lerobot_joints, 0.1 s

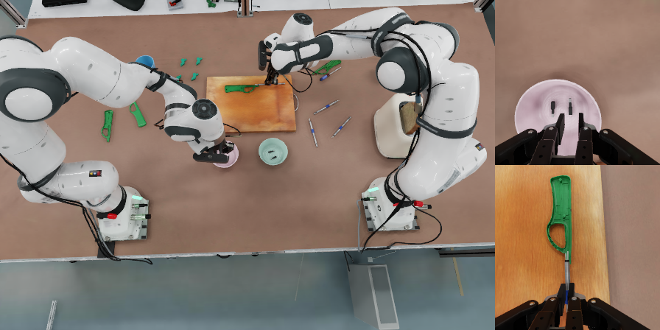R joints 27 38 11 -104 15 149 -65, 528 -81 51, -1 29 -96, 100 -2 -1, 9. L joints 3 17 -62 -149 36 153 97, 189 138 57, 0 -1 -100, 12 99 -1, 22. Camera -230 25 1098, 33 0 -94, -4 -100 -1
{"right_j1.pos": 26.8, "right_j2.pos": 37.6, "right_j3.pos": 11.2, "right_j4.pos": -104.0, "right_j5.pos": 14.9, "right_j6.pos": 149.1, "right_j7.pos": -65.5, "right_grip.pos": 10, "left_j1.pos": 3.2, "left_j2.pos": 17.2, "left_j3.pos": -62.4, "left_j4.pos": -149.1, "left_j5.pos": 35.6, "left_j6.pos": 152.8, "left_j7.pos": 97.0, "left_grip.pos": 25}

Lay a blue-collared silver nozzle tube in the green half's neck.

{"right_j1.pos": 26.9, "right_j2.pos": 37.5, "right_j3.pos": 11.1, "right_j4.pos": -103.9, "right_j5.pos": 14.2, "right_j6.pos": 149.0, "right_j7.pos": -64.9, "right_grip.pos": 0, "left_j1.pos": 3.2, "left_j2.pos": 17.2, "left_j3.pos": -62.4, "left_j4.pos": -149.1, "left_j5.pos": 35.6, "left_j6.pos": 152.8, "left_j7.pos": 97.0, "left_grip.pos": 25}
